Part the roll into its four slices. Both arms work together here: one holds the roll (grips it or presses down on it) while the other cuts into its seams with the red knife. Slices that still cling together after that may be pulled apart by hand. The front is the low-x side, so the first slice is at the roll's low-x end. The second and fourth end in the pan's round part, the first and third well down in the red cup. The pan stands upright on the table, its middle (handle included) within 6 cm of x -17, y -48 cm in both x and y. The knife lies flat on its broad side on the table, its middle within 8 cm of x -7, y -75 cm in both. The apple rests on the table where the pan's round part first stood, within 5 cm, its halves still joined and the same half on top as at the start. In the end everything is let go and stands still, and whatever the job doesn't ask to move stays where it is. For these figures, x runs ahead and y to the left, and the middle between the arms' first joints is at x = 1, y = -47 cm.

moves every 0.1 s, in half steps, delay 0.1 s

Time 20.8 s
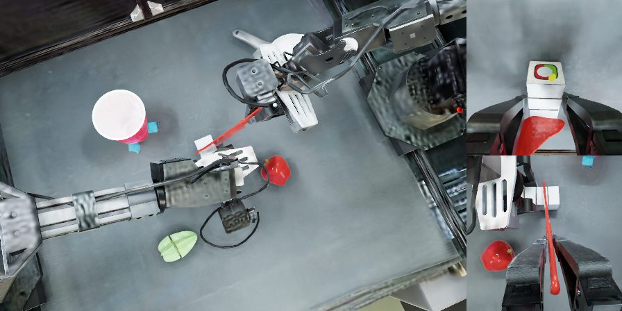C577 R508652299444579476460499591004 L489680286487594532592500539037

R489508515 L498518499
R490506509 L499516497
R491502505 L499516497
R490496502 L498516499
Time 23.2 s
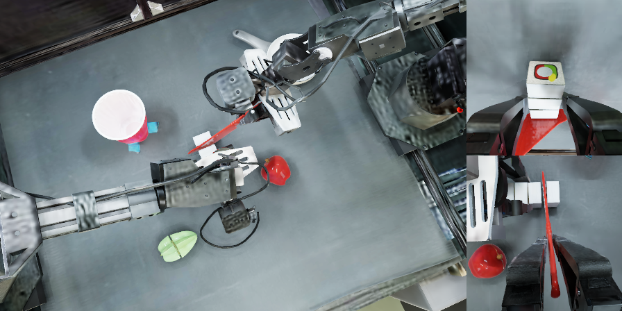C577 R504659300450584480461498592004 L489680286486594532592500539037

R480496502 L498516499
R481490509 L498516499
R481488514 L498518499
R483492519 L498518499
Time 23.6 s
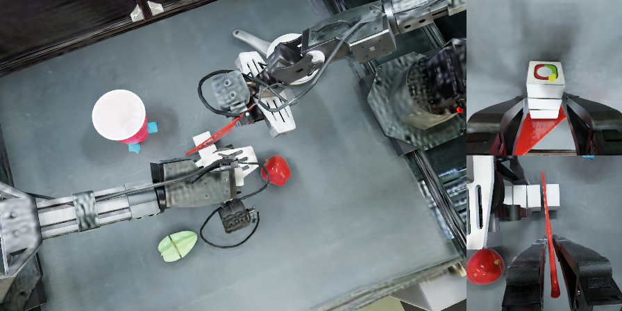C577 R502660300450584480460498592004 L489680286486594532592500539037

R482492518 L498516499
R482490518 L498518499
R481490520 L498516499
R485490515 L498516499
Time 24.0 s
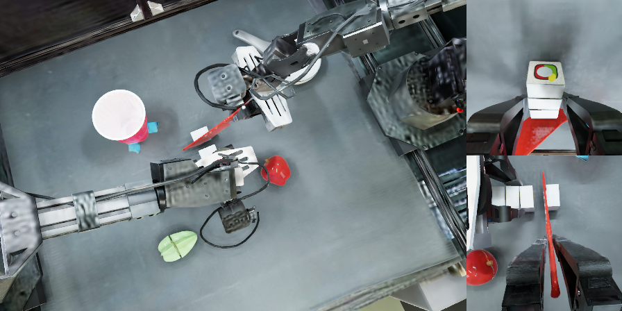C577 R501660303450584480460498592004 L489680286486594532592500539037

R487490510 L498516499
R503470503 L498516499
R517452501 L498516499
R529432503 L498516499497500501514
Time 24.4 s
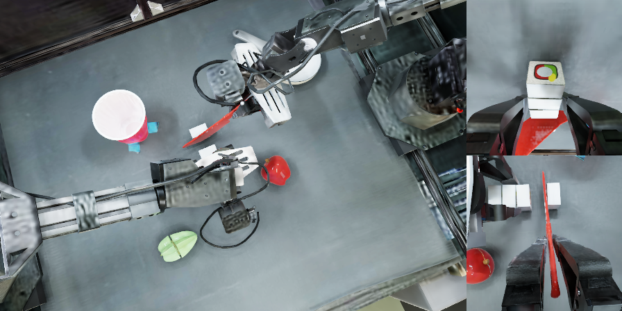C577 R502659304451585480460498592004 L489680286486594532592500539037

R534426506 L498518499497500501514
R541446495 L498514499499500502510
R542464483 L498504499
R535484473 L504496486
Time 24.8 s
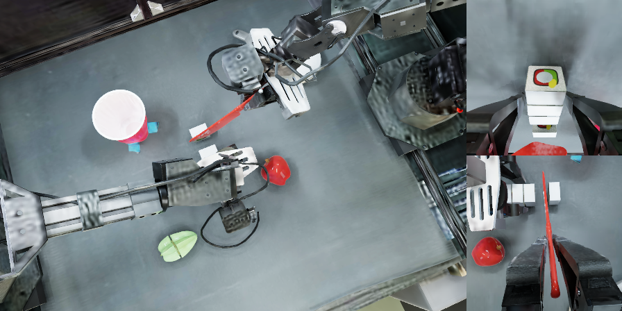C577 R508648303449584480461498592005 L489682286486594531592501539050

R527494466 L510488476
R516504472 L516490466
R507510477 L525494461
R502506486 L520496472
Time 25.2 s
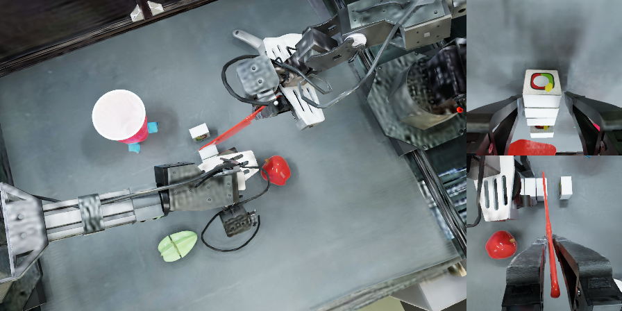C577 R512649298449584480461498592005 L490681283485594531592502540050

R500502494 L512496488
L508494497
L507494499
L505496498
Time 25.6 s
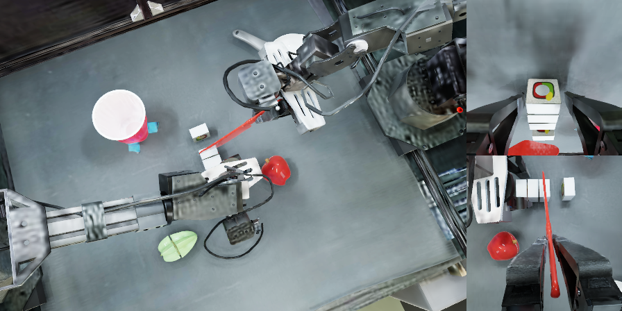C577 R512649298449584480461498592005 L491681281485594531592502539050

L507494499
L507494499499500497476
L507494499499500497476
L507498499501500498485
L506500500501500498490
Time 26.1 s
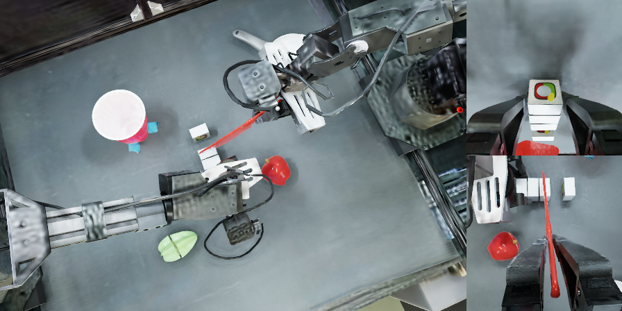C577 R512649298449584480461498592005 L491682281485594531592502539036

L506504500501500498490
L505506498501500498490
L505506498
L505506498
L503506497
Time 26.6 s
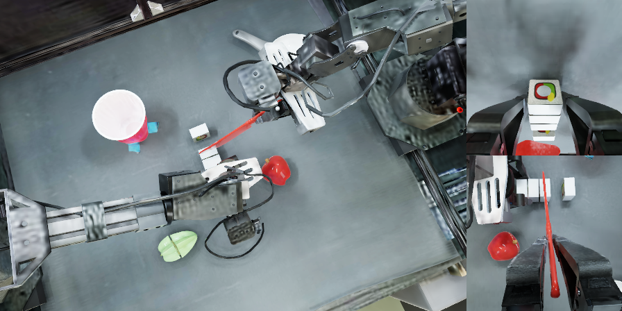C577 R512649298449584480461498592005 L491682281486594531592501539036

L503504497
L503506497
L503506497
L503506497
L503506499
L503506497
L503506497
L503506497
L503506497
L503506499
L503506497
L503506499
L503506497
R499506493500504496497 L501506498
R496514488502508490497 L500506500
R491514490503506493497 L500506500
R486508492 L500506500
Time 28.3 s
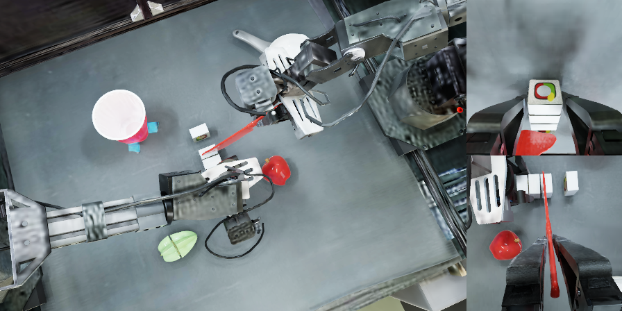C577 R512652296452586482464500593005 L491682281486594531592501539036

R488500493 L500506500
R491500490 L500506500
R495500485 L500506500
R498498484 L500506500
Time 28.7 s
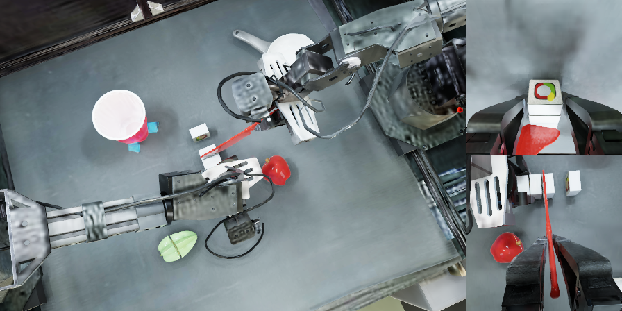C577 R511653295452586483465499594005 L491682281486594531592501539036

R500500485 L501504498
R500498485 L500506500
R499498487 L500506500
R498500488 L500506500
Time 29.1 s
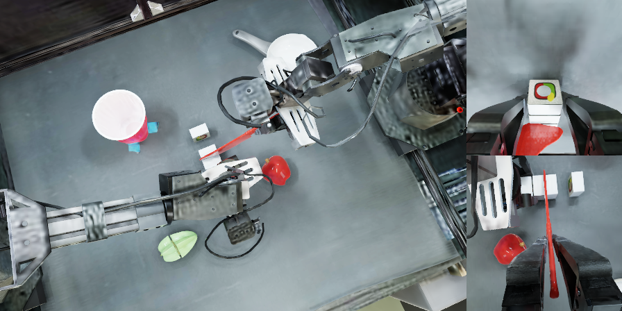C577 R512653293452586483465499594004 L491682281486594531592501539036

R495500496 L500506500
R495502502 L500504500
R492500508 L500504500
R492502510 L500506500
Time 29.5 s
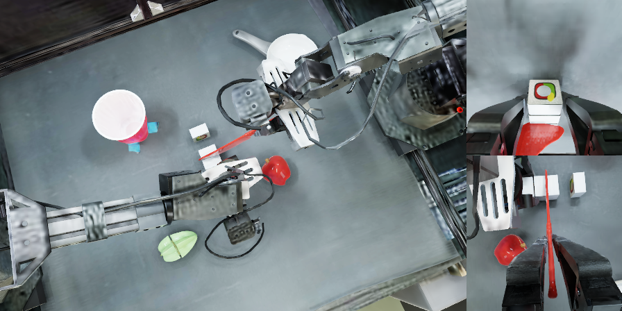C577 R511653293452586483464499593004 L491682281486594531592501539036

R490502513 L500506500
R489502517 L500506500
R488502514 L499506497
R486500512 L501504498
